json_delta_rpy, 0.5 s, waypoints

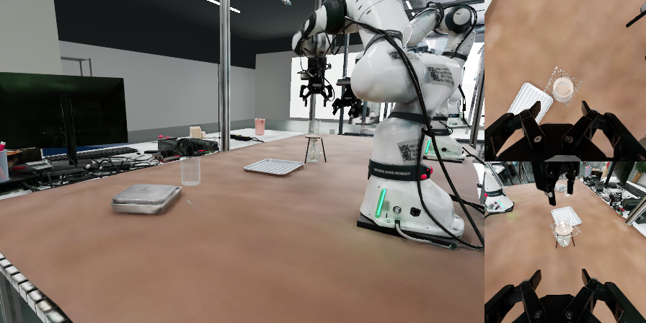R 403 -257 225, 15 63 -76, 97 -23 0, 87. L 457 -40 268, 0 -1 -100, -78 -63 1, 88. Camera -121 1322 310, 58 -78 -21, -80 -60 0

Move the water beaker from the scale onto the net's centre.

{"right": {"position": {"x": -0.3, "y": -0.1, "z": 1.0}, "rotation": {"roll": -0.4, "pitch": 0.2, "yaw": -0.2}, "grip": 1.00}, "left": {"position": {"x": 0.1, "y": 1.3, "z": -2.6}, "rotation": {"roll": 0.6, "pitch": 0.0, "yaw": -0.3}}}
